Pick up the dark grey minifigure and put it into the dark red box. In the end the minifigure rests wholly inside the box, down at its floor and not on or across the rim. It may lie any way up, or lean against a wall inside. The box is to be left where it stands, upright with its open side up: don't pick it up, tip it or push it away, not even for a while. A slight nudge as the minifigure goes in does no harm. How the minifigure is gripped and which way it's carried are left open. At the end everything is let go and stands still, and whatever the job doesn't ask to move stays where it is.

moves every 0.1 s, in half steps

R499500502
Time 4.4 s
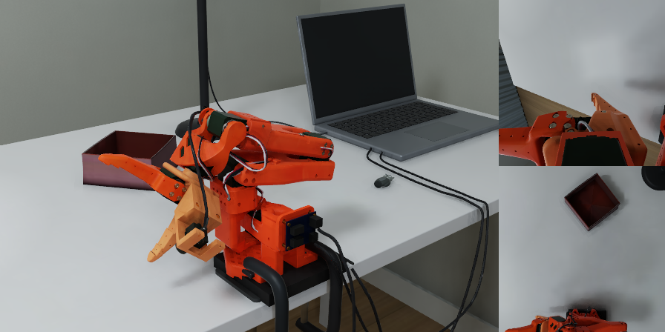C521 R470580392448577464566563540115

R496496505498506499500
R494492510497514497500
R492492516498520496500
R486486523495526496500
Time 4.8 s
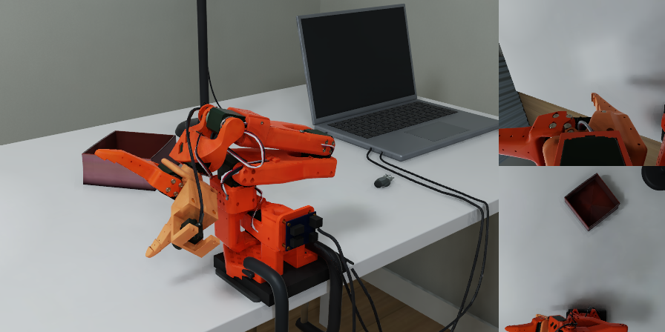C521 R469579394447578467570562535115

R485484527495532493500
R485482534494538492500
R484480538494544492500
R483480543492548491500
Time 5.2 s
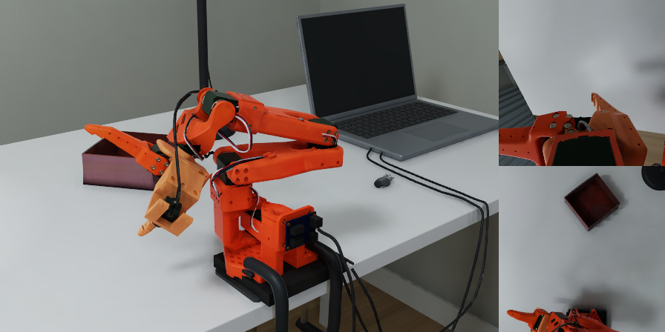C521 R466575401443579478579560511115

R480478549492552488500
R481478554491558489500
R482478558489562488500
R486478564488564490500
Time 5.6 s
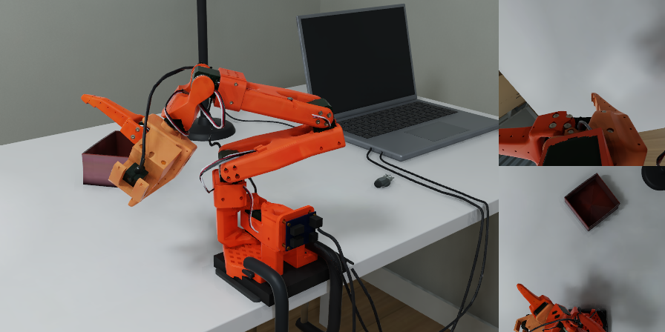C521 R462570411443582495580554474115

R486478569488568490500
R488478576485572490500
R492480582484576492500
R498484587484576494500
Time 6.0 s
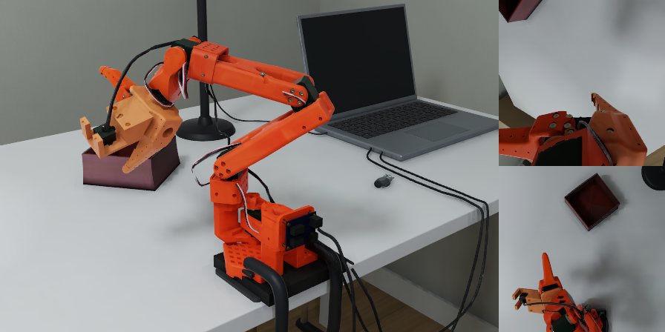C521 R459566424448585511563546438115

R505486593484578494500
R513490597483580496500
R523494600481582497500
R535498602481584497500
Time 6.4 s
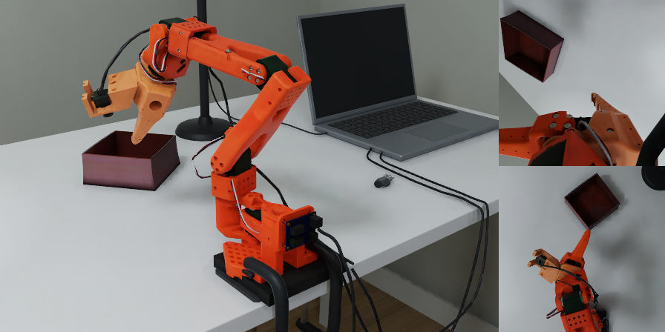C521 R462563445462588528513535407115

R546500604482584500500
R559506601483582502500
R570512597485584503500
R582516592485584506500
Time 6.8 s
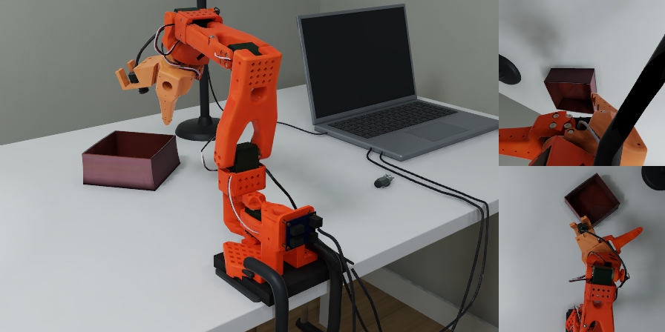C521 R473564465479591535458524412115

R594518584486582504500
R606522573485580506500
R613526561486580507500
R618530549488578508500
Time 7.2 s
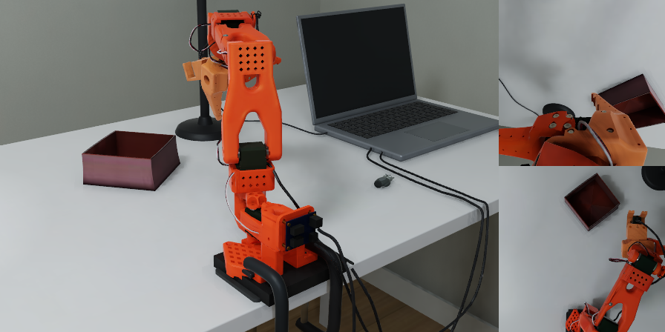C521 R493568479494594535417515447115

R621534536491576508500
R621536523491574508500
R619534511491570508500
R616534498494566508500
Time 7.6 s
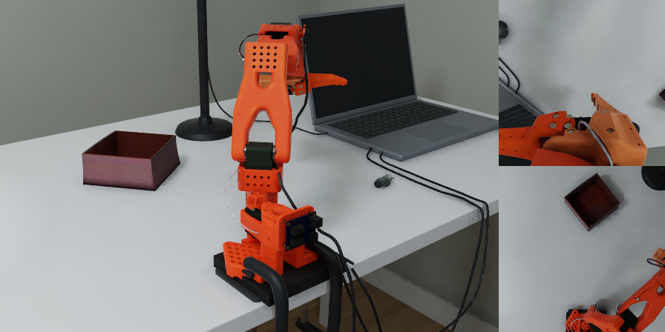C521 R513573484504595531401508487115

R610536487494564508500
R602534481494558508500
R594532475495554506500
R584532468496550507500
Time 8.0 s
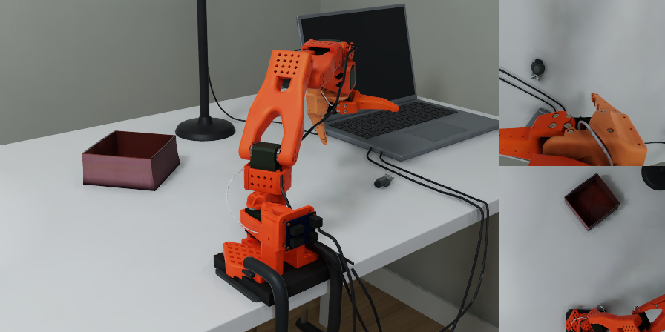C521 R535581481511597523405503531115

R574528468498544506500
R563524469499538504500
R550520471499532504500
R539516475499526504500
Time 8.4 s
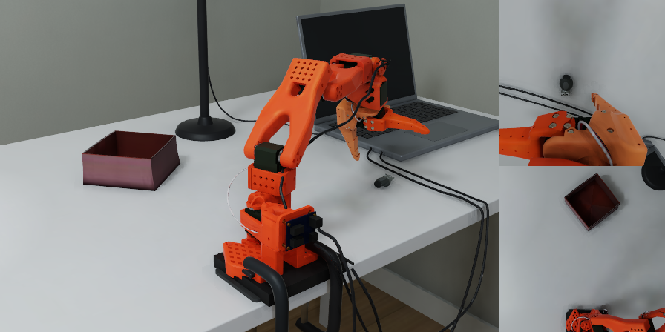C521 R546585475513597519415501553115

R531512482499520502500
R519508487499512502500
R509504492499506502500
R504500495
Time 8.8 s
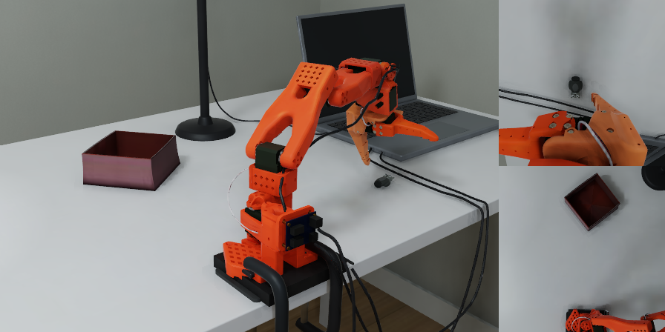C521 R548586474513597518418500558115

R504500495
R504500498
R504500498
R503500497
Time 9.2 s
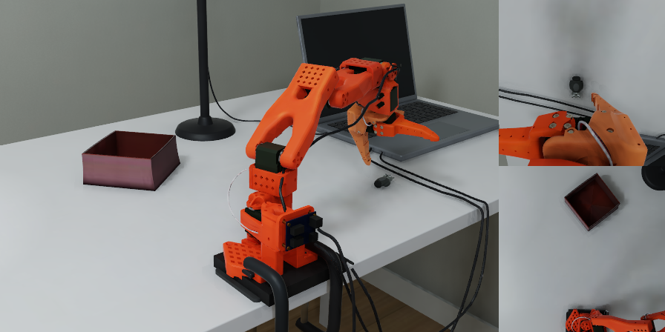C521 R549586474513597518419500558115

hold
hold
hold
hold
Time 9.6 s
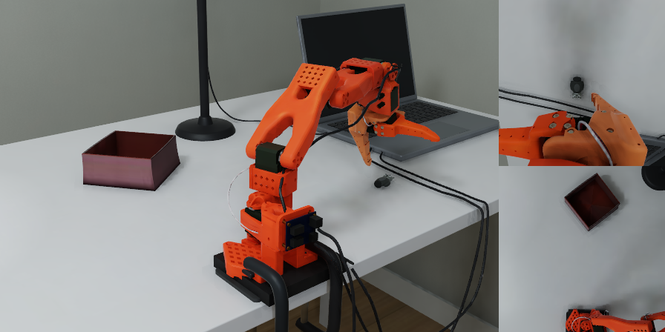C521 R549586474513598518419500559115

R500504500500500500460
R500508500499502502460
R500514500497500503460
R500520500496500502462
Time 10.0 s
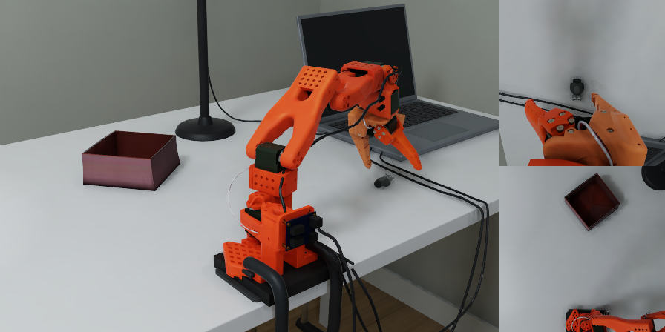C521 R549588473512598517419500559068

R500520500497500503474
R502520501499500502486
R503522503
R503520503
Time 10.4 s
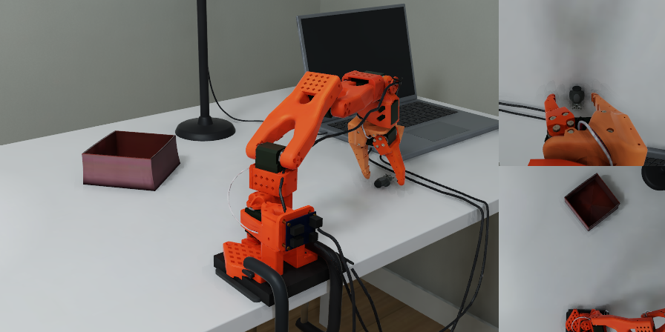C521 R549592473510598514420500559049

R502514504
R500512503
R500508503501500498460
R500504503500498500460
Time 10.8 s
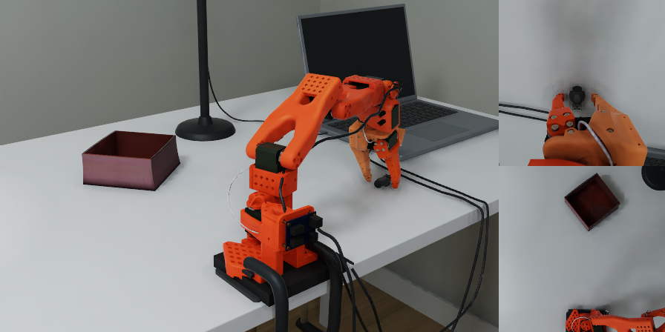C521 R550593474512598516420500560029

R500502500500500500463
R496510499499498502480
R493488499500498500480
R490468499500498500480
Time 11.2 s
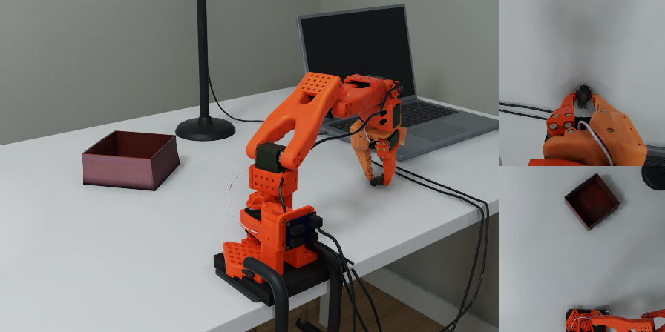C521 R550593473511598515420500560021

R485450503501494498490
R478438505505492497490
R484458507507492495490
R492480506505496497490
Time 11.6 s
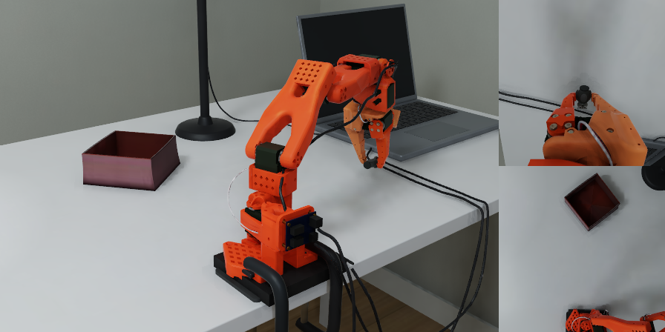C521 R547585473511598516419500558021

R499494504
R499494504
R498494506
R499492507
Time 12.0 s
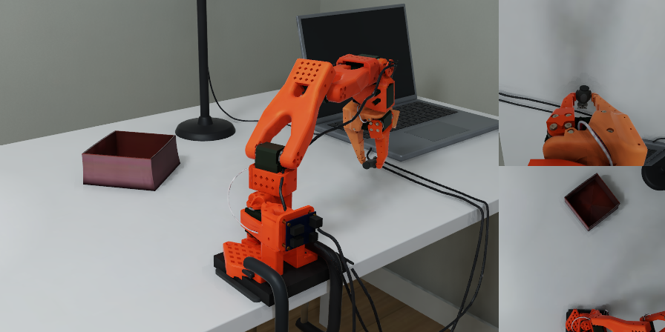C521 R546585472511598515418500558021

R499494504
hold
hold
hold
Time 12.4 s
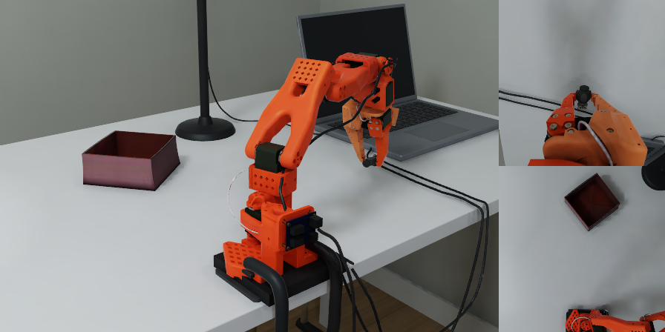C521 R546585473511598516418500558021

hold
R476492516503494500490
R452486533506488499490
R461488528506490499490
R459490523506490499490
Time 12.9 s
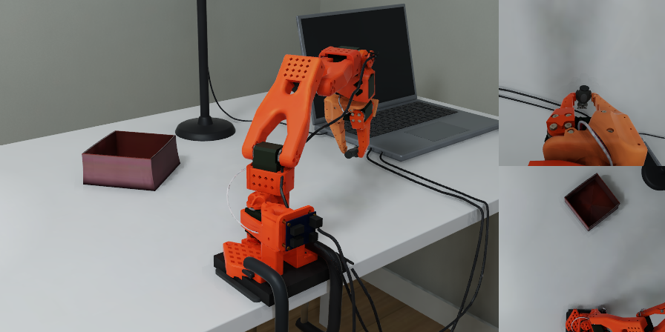C521 R539583478511597520415499552021

R447488526507490501490
R432484534510486501490
R458490522506490499490
R457492517504490501490
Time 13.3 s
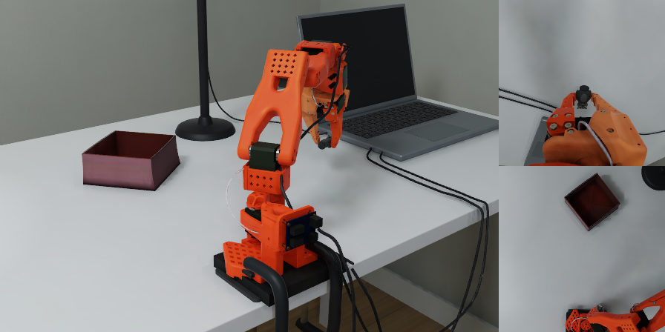C521 R529580483509596525411496546021

R445490522507490501490
R430488528509486502490
R456492515504490501490
R456492512506490502490
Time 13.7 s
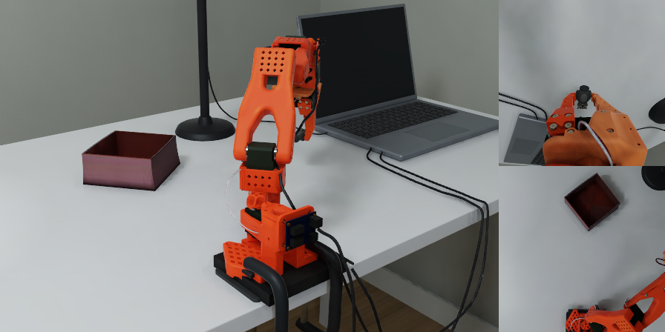C521 R519579486506595529408494539021

R443490518509490502490
R426490519507484504490
R453494513506490502490
R453494510506490502490
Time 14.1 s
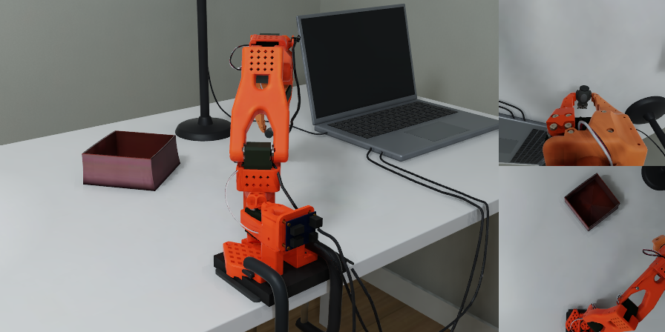C521 R508578489502594533406491532021

R440492512509490505490
R426490514509486505490
R454494508506490502490
R452498504505490504490
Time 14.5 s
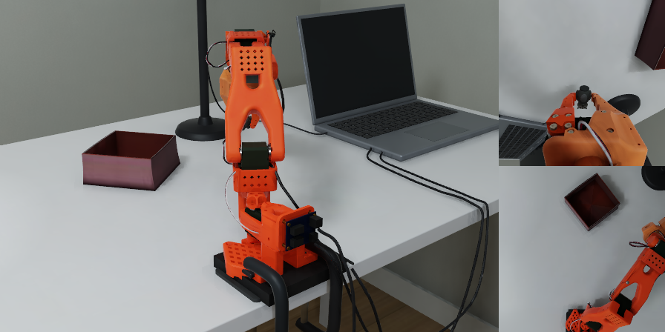C521 R496575491496592540404485524021

R441498502505490507490
R425498502506486508490
R453500503505490504490
R450500500505490504490
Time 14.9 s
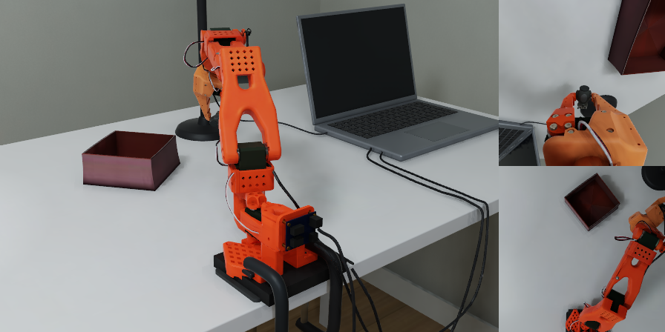C521 R485573492489589544403480516021

R439504498505490507490
R426502495505486509490
R427506494505488509490
R427508491505488509490
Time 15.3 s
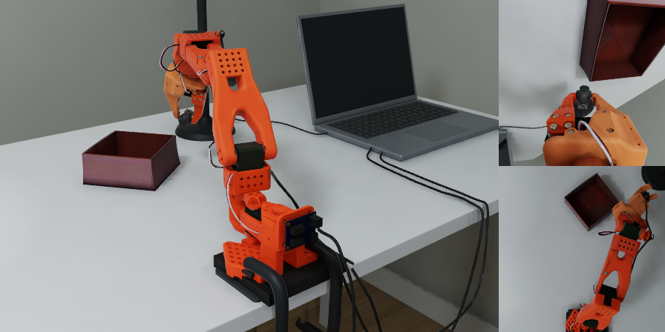C521 R471573491480586547404473507021

R440510491502488507490
R438514487501488506490
R435518485501490508490
R453516487501492506490
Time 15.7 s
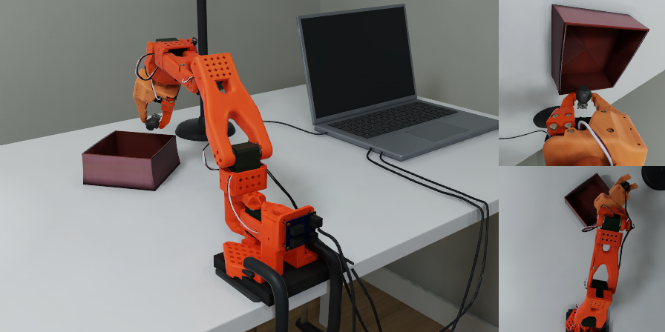C521 R458574489471583547405468499021

R458522488499492504490
R453530487499494507490
R466526487497494503490
R479530490496496499490
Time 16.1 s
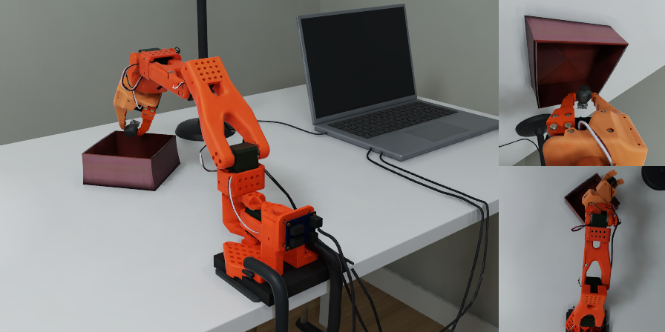C521 R451577487465581548407463495021

R482540493494498498490
R485538493494498498490
R491530495
R498528499497500497490
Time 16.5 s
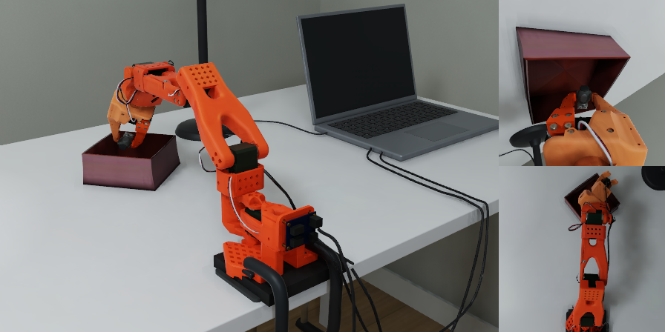C521 R448582487464581546407463493021

R501530496494500495490
R500528497494500498490
R501524498
R500520500497500497490
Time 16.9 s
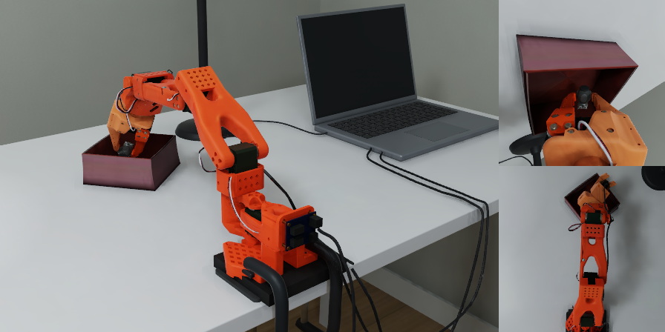C521 R448586487465582545407464494021

R503522497495500496490
R503524497
R501514498
R501512498
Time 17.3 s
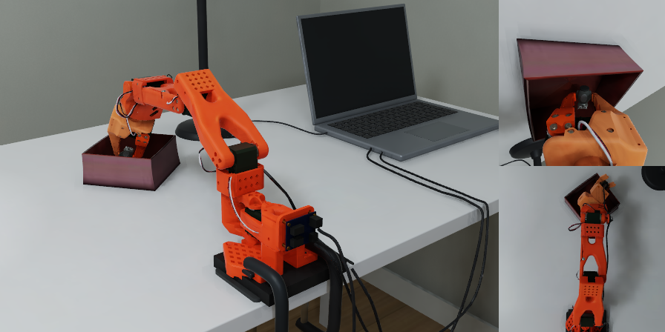C521 R448588486466583544407465494021

R503510497
R503510497
R501506498
R501506498
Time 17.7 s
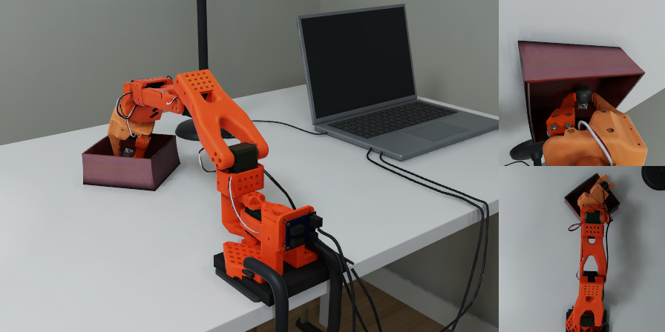C521 R448589486466583544407465494021

R501506498
R501504498
hold
R501502498498500499514
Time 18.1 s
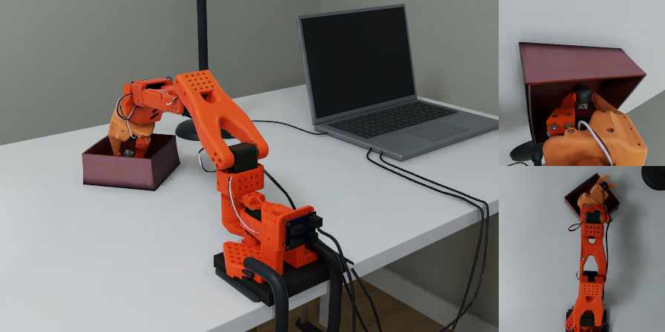C521 R448589486466584543406465495022

R501502498498502499514
R503480503502502501512
R506458502503502503500
R522438508505508504500
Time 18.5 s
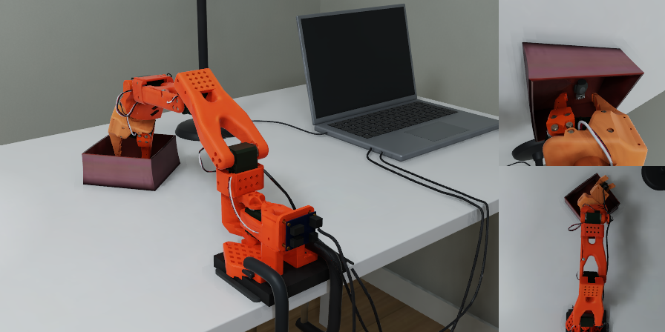C521 R448586486467584543406465495033

R537418515508512506500
R550418515508516506500
R555420515510518506500
R549428513510516506500
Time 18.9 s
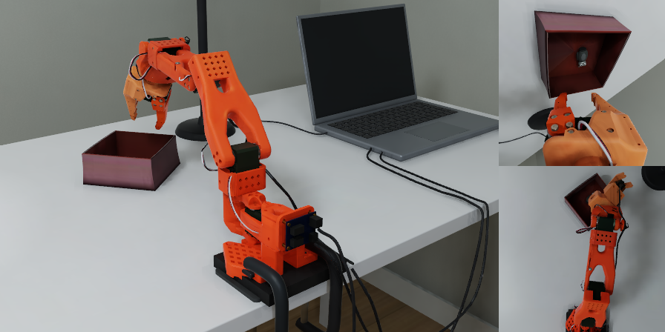C521 R456571488468580550408462502033

R545436512510514506500
R529462506506510502500
R513482503
R504494501
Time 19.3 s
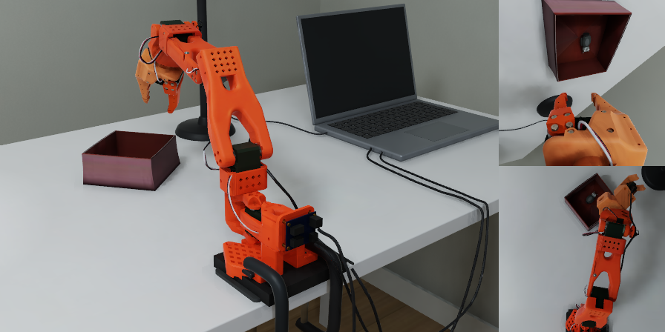C521 R461566489469579553408461505033

R504496501
R504496501
R504492501
R503494503
R503498500
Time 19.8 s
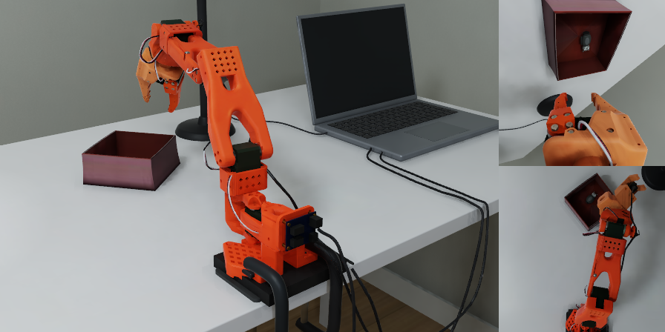C521 R461566489469579554408461505033

R501498498
hold
hold
hold
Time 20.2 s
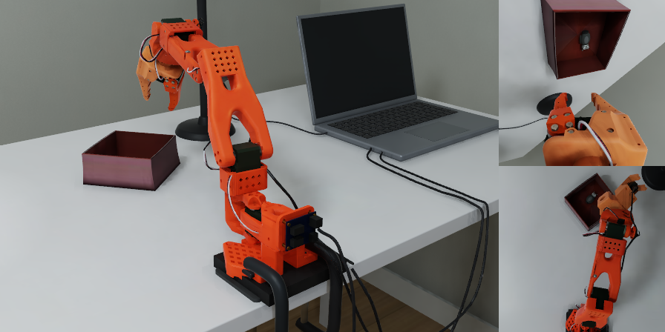C521 R461565489469578554408460505033

hold
hold
hold
hold
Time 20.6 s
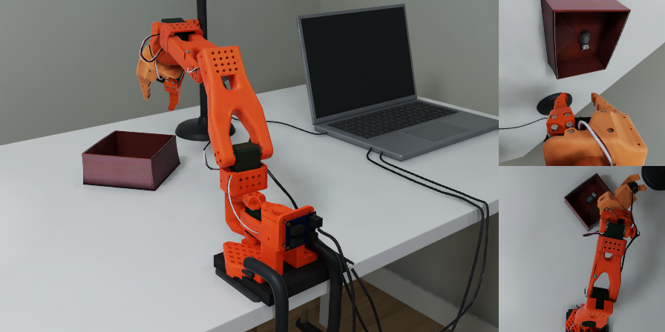C521 R461565489469578554408460505033

hold
hold
hold
hold
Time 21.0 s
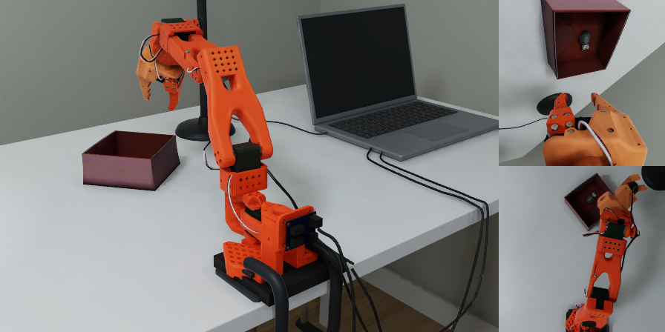C521 R461565489469578554408460505033

hold
hold
hold
hold
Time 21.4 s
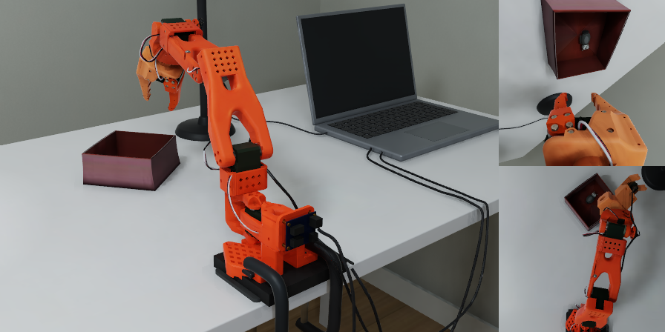C521 R461565489469578554408460505033

done
